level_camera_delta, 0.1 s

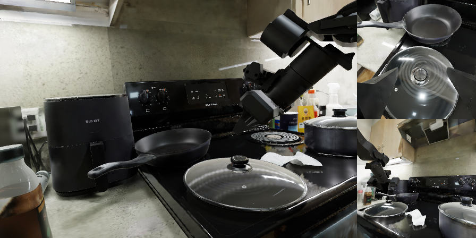R 148 83 430, -55 69 47, 64 -1 76, 86. Camera 219, -1 13 99, 100 7 0

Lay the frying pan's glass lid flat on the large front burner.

done
